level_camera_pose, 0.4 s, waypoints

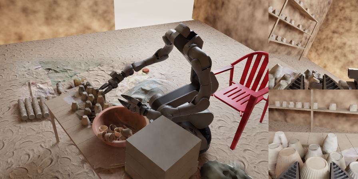R -288 1204 1717, -73 32 -60, -64 0 77, 52. L -100 1089 1477, -77 -4 63, 58 -45 68, 31. Camera 1310, 0 56 83, 100 0 0
R428801679427532440436500577052 L475772619423496563558455568031

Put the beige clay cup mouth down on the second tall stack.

R428801679427532439436500577067 L475772619423496563558455568032
